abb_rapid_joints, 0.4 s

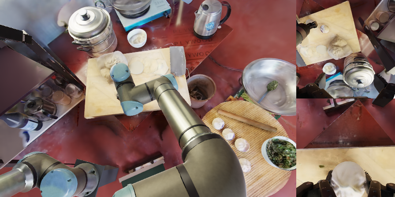R joints 123 -62 98 -126 -88 19, 441 151 49, -2 5 -100, -26 96 5, 57. L joints 80 -114 87 -91 -85 -8, 410 390 540, 47 1 -88, 0 100 2, 87. Camera 181 -90 852, 34 19 -92, 22 -97 -12
T_ROB_R: MoveAbsJ [123.1,-62.4,97.6,-126.3,-87.9,18.6], vmax, fine, tool0;
T_ROB_R: g_MoveTo 56.5;
T_ROB_L: MoveAbsJ [79.8,-114.2,87.4,-91.1,-84.9,-8.0], vmax, fine, tool0;
T_ROB_L: g_MoveTo 87.4;

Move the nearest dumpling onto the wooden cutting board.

T_ROB_R: MoveAbsJ [123.2,-62.1,97.8,-126.7,-88.2,18.7], vmax, fine, tool0;
T_ROB_R: g_MoveTo 80.3;
T_ROB_L: g_MoveTo 87.5;
